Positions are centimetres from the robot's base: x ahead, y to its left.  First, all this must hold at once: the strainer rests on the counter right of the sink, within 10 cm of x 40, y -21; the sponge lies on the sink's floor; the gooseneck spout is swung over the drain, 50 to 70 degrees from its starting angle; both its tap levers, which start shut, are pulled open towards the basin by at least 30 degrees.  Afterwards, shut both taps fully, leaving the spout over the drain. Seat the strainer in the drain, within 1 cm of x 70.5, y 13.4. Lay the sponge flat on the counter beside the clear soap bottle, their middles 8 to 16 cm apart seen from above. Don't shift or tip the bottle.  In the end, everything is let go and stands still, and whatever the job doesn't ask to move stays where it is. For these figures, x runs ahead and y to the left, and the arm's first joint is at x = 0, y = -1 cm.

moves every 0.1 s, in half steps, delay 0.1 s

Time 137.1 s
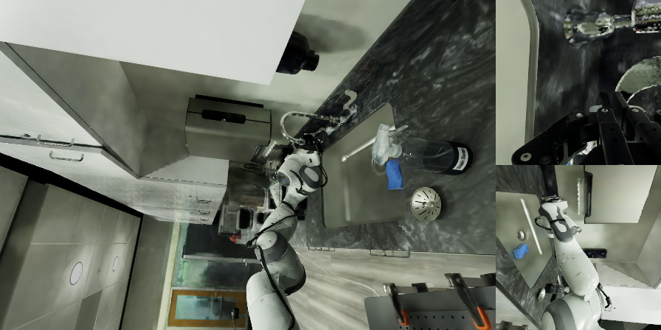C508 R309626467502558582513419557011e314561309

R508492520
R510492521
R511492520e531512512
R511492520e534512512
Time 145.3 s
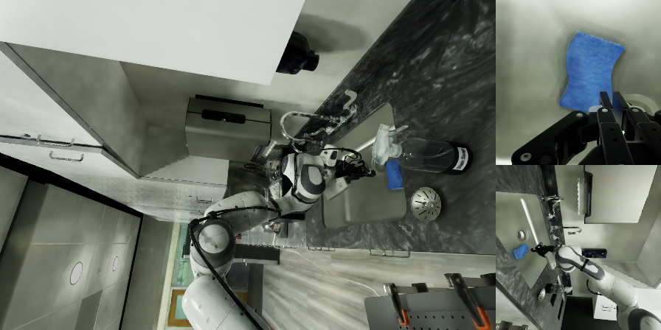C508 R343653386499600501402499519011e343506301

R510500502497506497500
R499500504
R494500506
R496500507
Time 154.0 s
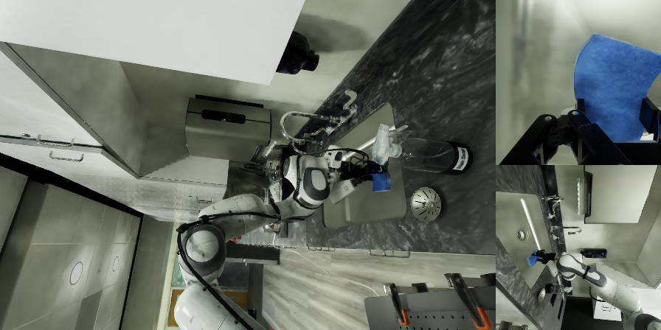C508 R353649376501600502402500518055e346499295

R538410399
R537408397
R534420403
R537426400496496499490
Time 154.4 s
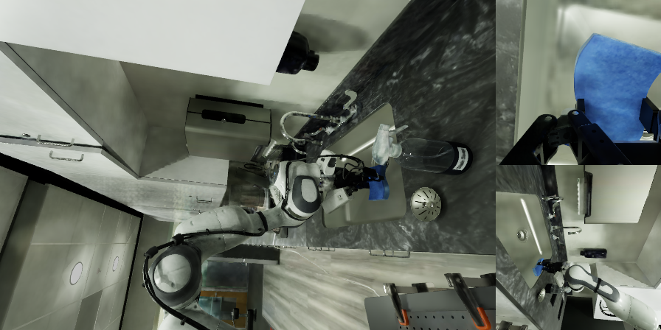C508 R359637362500600501402500517055e348487282

R541430402496494499490
R532444421
R535454421
R538460418
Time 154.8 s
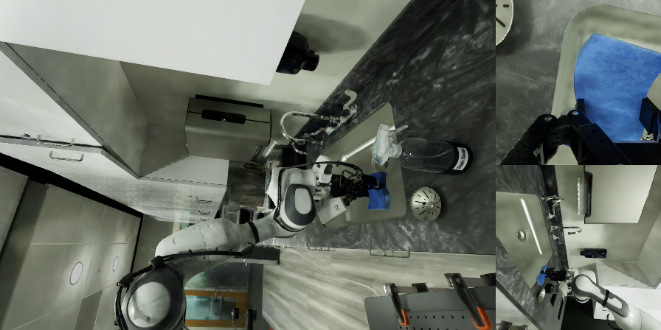C508 R364629350500600501401500516055e350480270

R544464410
R538468427
R539472426499496499490
R542478423
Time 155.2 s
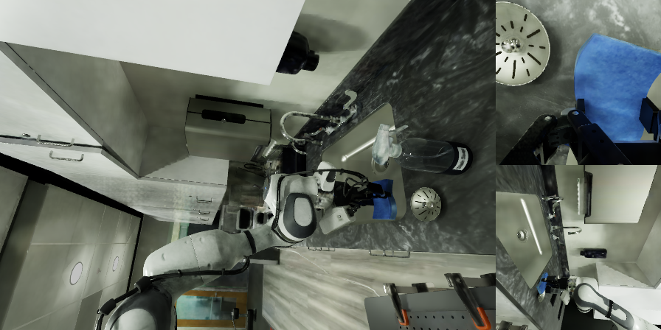C508 R369627339500600500401500516055e352477262

R549482416501494499490
R540484433
R545482434
R547480434
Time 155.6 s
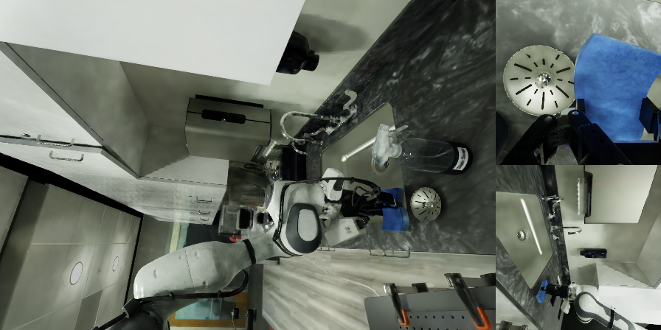C508 R374626328499600498401499515055e354474254

R556480429503496497490
R547480443
R552478444
R556478443
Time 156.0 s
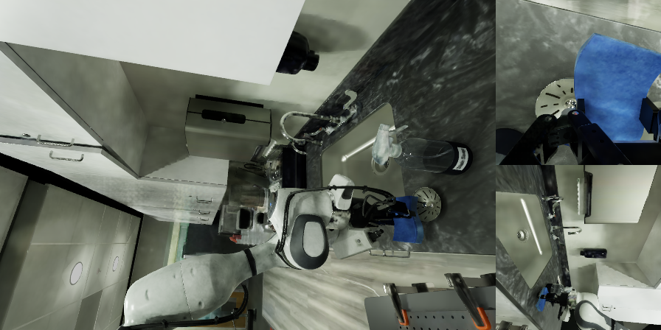C508 R381626318499600498401499514055e356473247

R564476434501496499490
R554478447
R559478448
R564480448
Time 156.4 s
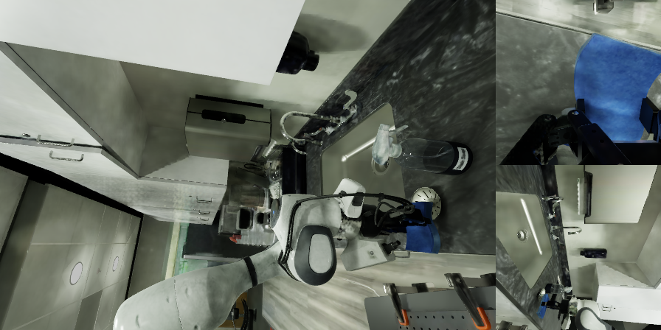C508 R389625309499600499401499514055e357473240

R576480443499494499490
R564482451
R573488466
R579496478500496497490
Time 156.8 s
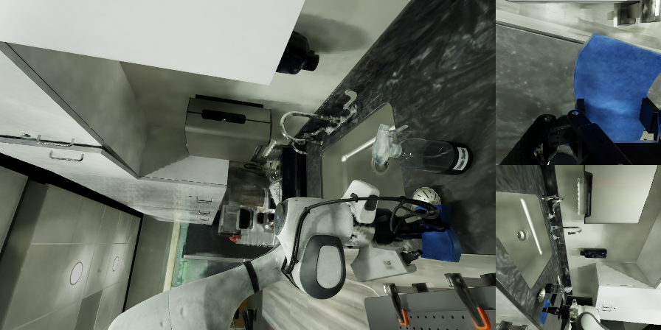C508 R398624302498600499401498512055e358473236

R596502484
R586502494
R586522511499498496490
R580536525497496494490
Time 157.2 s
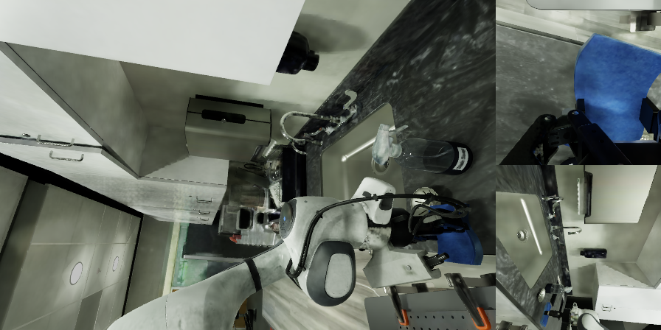C508 R406624299497600501401497511055e360473237

R577546531497496494490
R563540528494496491490
R552542528493496493490
R538540527494498494490
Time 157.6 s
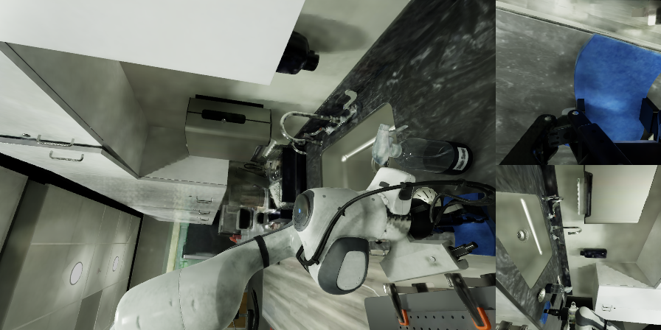C508 R413629301498600502401497511055e363474248

R531536529497498494490
R526532530497498494490
R524528527497498494490
R522524523
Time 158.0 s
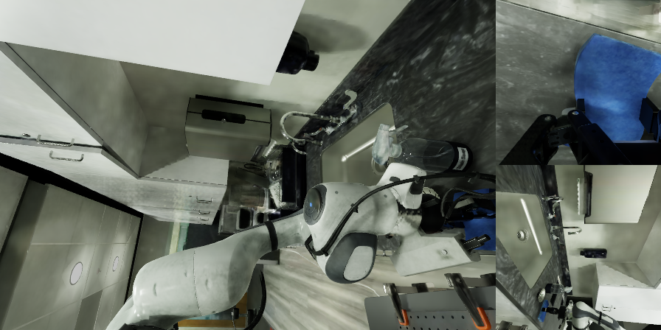C508 R415634303498600501401498511055e363477257

R524522519
R524522516
R522522514
R522520514
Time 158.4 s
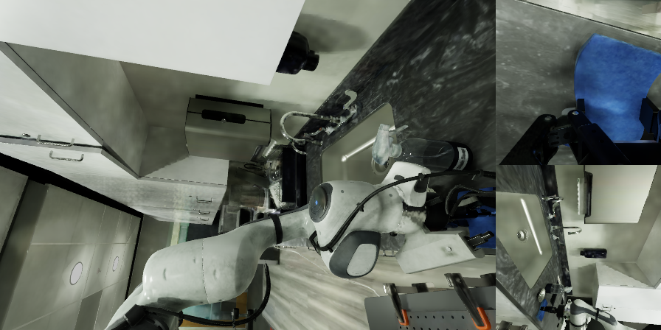C508 R415637303499600500401499510055e364478262

R522514514
R521508516e515510516
R521504516
R521502516
